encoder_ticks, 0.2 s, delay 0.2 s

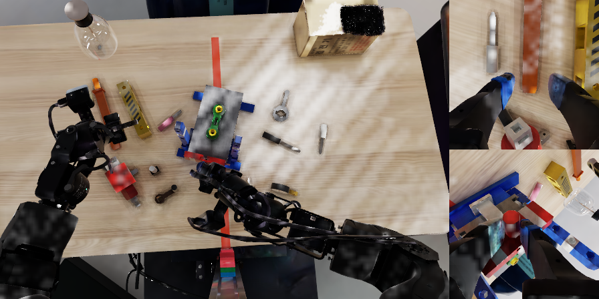R joints 23 28 -73 93 -70 28 -12, 264 35 88, 54 53 -65, 20 68 71, 14. L joints -31 -34 39 63 -52 30 50, 365 257 58, 37 14 -92, 30 -95 -2, 34. Camera 154 1 750, 22 -2 -98, -5 -100 1
2307,2363,1213,3101,1256,2368,1917,14,1695,1657,2490,2764,1452,2384,2619,34

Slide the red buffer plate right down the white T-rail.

2302,2356,1209,3077,1250,2349,1914,0,1695,1657,2490,2764,1452,2384,2619,34
